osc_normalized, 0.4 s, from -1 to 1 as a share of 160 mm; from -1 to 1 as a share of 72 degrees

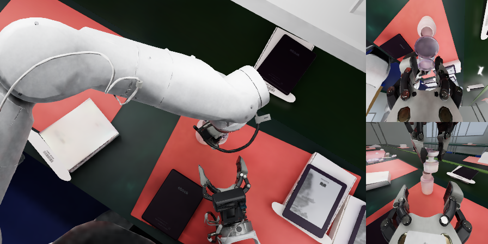R 372 -5 131, 71 71 5, 71 -71 0, 94. L 422 29 183, 0 0 -100, 90 -44 0, 40. Camera 208 -2 1017, 22 14 -97, 53 -85 0

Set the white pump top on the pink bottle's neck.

[-0.001, 0.000, 0.000, -0.001, 0.000, 0.000, -0.57, 0.071, 0.138, -0.063, 0.013, -0.007, 0.000, 1.00]
